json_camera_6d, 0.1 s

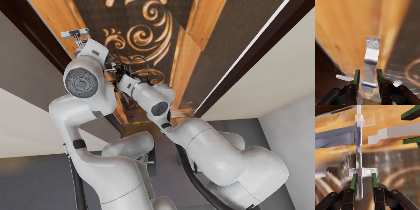R -205 -177 665, -63 -56 53, -1 -68 -73, 31. L -291 -207 581, -35 -46 82, 92 -34 20, 37. Camera 1610, 4 -42 -91
{"right": {"position": [-0.205, -0.177, 0.665], "rotation": [-0.774, 0.471, -0.423, -0.014, -0.680, -0.733], "gripper": 0.031}, "left": {"position": [-0.291, -0.207, 0.581], "rotation": [-0.187, -0.818, -0.544, 0.919, -0.342, 0.197], "gripper": 0.037}}

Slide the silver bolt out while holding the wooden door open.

{"right": {"position": [-0.203, -0.176, 0.678], "rotation": [-0.777, 0.459, -0.431, -0.013, -0.697, -0.717], "gripper": 0.031}, "left": {"position": [-0.288, -0.202, 0.576], "rotation": [-0.183, -0.808, -0.560, 0.917, -0.346, 0.201], "gripper": 0.038}}
